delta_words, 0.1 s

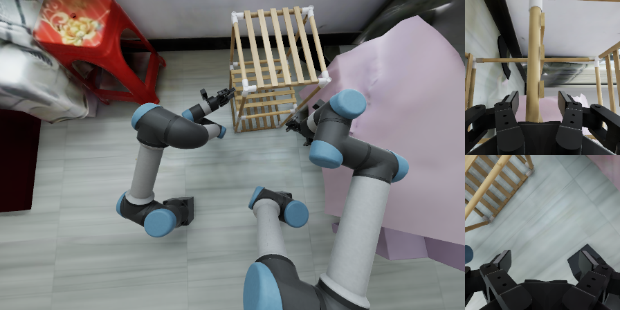R 292 649 180, -2 100 -2, 77 0 -64, 85. L 27 831 479, 85 0 52, 0 -100 0, 50. Camera 1104, 3 99 15, 100 -3 0

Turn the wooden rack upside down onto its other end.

R right 0 L right 10 down 1 away 5 tipaway 0 close 4
